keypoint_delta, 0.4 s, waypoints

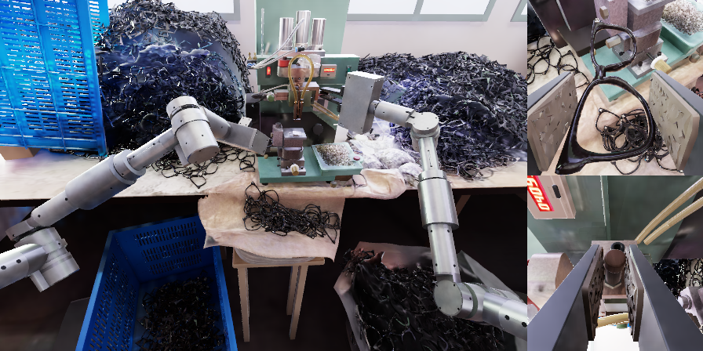R 192 236 773, -60 2 80, 0 100 -2, 13. L -28 332 613, 35 61 71, 88 4 -46, 46. Base. Camera 544, 0 58 82, 100 -1 0

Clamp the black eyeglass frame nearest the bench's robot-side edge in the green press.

R500500500500505500500495500 L602484493471512512473509495 B500500500
